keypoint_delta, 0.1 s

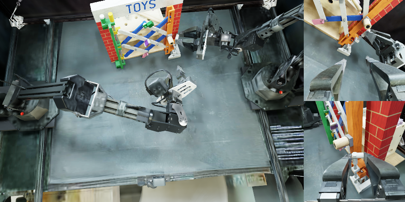R 95 687 487, -95 16 25, 26 4 96, 21. L 76 703 351, -2 25 97, 68 -70 19, 35. Camera 818, -1 95 32, 100 1 0

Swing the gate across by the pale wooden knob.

R500507499502502510497501489 L500500500503497501497503499
